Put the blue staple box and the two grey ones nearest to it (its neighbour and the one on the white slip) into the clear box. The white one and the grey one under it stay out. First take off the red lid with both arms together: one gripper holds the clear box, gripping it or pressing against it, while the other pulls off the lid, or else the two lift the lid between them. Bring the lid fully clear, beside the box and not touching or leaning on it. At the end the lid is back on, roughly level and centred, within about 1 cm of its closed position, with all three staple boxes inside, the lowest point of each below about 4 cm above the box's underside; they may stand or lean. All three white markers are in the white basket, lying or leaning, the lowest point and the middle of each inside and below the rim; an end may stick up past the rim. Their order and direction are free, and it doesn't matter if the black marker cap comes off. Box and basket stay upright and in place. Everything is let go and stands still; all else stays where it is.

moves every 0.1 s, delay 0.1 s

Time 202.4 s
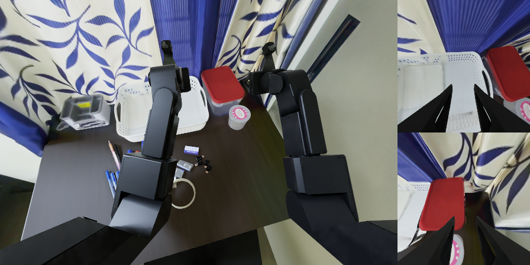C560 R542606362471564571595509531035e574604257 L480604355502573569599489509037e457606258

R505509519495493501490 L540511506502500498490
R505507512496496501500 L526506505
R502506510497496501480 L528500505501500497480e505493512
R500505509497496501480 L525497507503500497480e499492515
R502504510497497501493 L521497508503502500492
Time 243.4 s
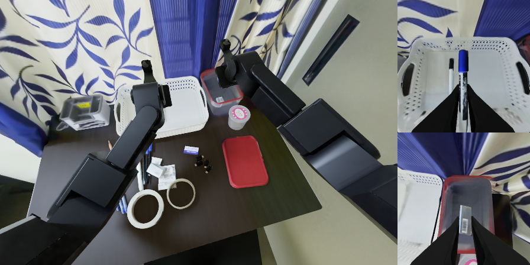C560 R519613370482582554594499534022e579582285 L460614347487578561598500520015e426601259

R498521513496503499490 L505522511494500499500
R499526508497501499490 L502526508494500499500
R500529506496502499490 L502527507493499499500
R498517503 L503517504495499499500
R496513501 L503513503496500499500
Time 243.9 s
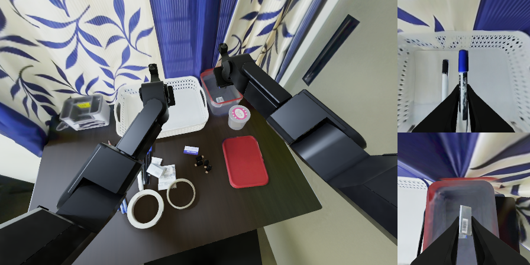C560 R520621377485584552595499530022e573580289 L461623353488582555598501520015e429600263

R495512501 L503514503496500498500
R496515499 L502515502496500498500
R496513498 L503513502497500499500
R496513498 L503511501
R494513497 L504510501497500499500
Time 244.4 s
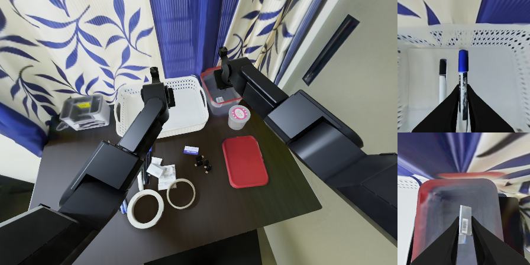C560 R520625378485584552596499529022e572580290 L460628354488585552598501520015e430600264

R494514497 L504510501496500498500
R495514497 L503510502497500498500
R496511496 L503508501
R496508496 L504506499
R495506496 L505504499
